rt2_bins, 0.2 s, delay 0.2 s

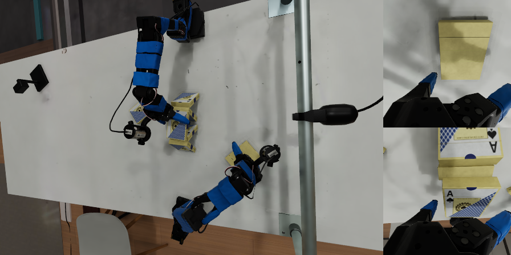R 31 -2 107, 7 50 -86, -99 12 -1, 85. L -214 109 39, -11 -10 -99, 67 -74 0, 84. Camera -251 -32 645, 36 7 -93, -93 -1 -36

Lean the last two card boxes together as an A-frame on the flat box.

0 134 124 140 133 127 124 64 128 128 128 128 128 128 64
